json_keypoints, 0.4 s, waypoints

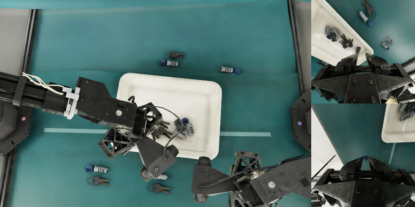R -169 -188 85, 2 -2 -100, 99 -14 2, 19. L -52 67 95, 0 4 -100, -65 76 3, 27. Camera -179 -3 797, 29 2 -96, 2 -100 -2
{"right": {"points": [-171.2, -185.9, 204.6, -188.6, -185.7, 84.3, -150.2, -191.0, 85.0]}, "left": {"points": [-52.3, 63.0, 214.6, -67.4, 85.3, 95.3, -36.6, 49.7, 94.1]}}

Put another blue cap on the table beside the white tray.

{"right": {"points": [-174.6, -190.4, 175.6, -189.3, -190.2, 55.4, -157.1, -194.2, 55.9]}, "left": {"points": [-20.2, 21.2, 200.7, -31.4, 45.0, 81.2, -7.9, 3.4, 80.3]}}
